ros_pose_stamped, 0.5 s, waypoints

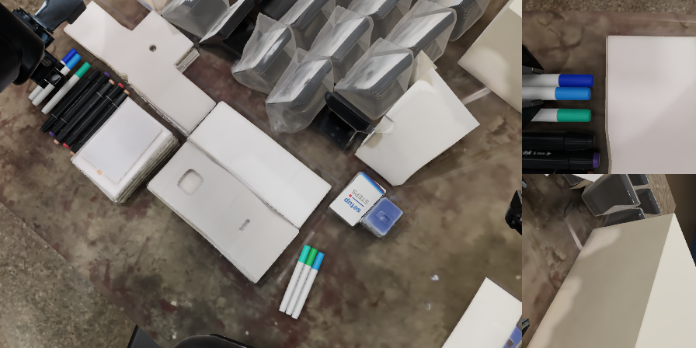R 457 -334 200, 78 20 -59, 25 -97 0, 107. L 405 525 24, 6 4 -100, -34 -94 -6, 24. Camera 189 33 1093, 16 6 -99, 34 -94 0
right_pose: {position: {x: 0.4570, y: -0.3339, z: 0.1998}, orientation: {x: -0.884, y: -0.114, z: -0.450, w: 0.057}}
right_gripper: {position: 0.1066}
left_pose: {position: {x: 0.4052, y: 0.5252, z: 0.0239}, orientation: {x: -0.984, y: 0.173, z: -0.028, w: 0.025}}
left_gripper: {position: 0.0237}

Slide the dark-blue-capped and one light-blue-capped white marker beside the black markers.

left_pose: {position: {x: 0.4036, y: 0.5263, z: 0.0188}, orientation: {x: -0.984, y: 0.172, z: -0.029, w: 0.024}}
left_gripper: {position: 0.0361}
